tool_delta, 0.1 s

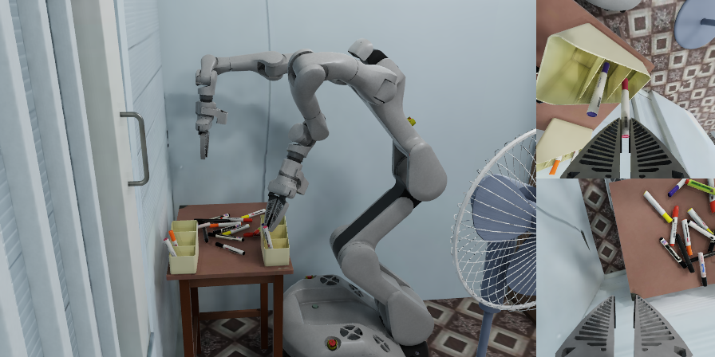R -281 642 2061, -8 100 -5, -10 -6 -99, 32. L 4 727 1510, -35 84 -41, 67 -8 -74, 13. Camera 870, 0 34 94, 100 0 0

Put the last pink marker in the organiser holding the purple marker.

R500500500500500500501 L504498502500501500520
